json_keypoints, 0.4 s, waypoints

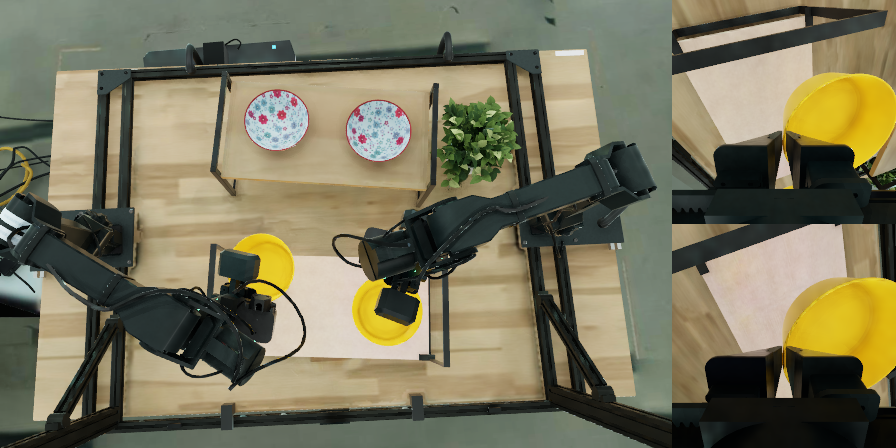R -120 -120 186, -20 21 -96, -90 35 27, 2. L -147 124 193, 21 -34 -92, 94 -20 29, 2. Camera -185 -20 1029, 19 0 -98, -5 -100 -1
{"right": {"points": [-95.4, -145.4, 300.9, -110.0, -124.0, 183.2, -130.0, -116.2, 189.2]}, "left": {"points": [-172.8, 164.2, 303.4, -136.9, 121.6, 196.5, -157.9, 126.2, 190.0]}}

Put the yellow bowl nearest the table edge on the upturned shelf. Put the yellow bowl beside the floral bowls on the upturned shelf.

{"right": {"points": [-92.5, -133.3, 281.7, -106.9, -111.0, 164.2, -124.9, -104.1, 169.5]}, "left": {"points": [-187.4, 155.8, 284.7, -153.1, 115.7, 176.5, -171.8, 119.9, 170.9]}}
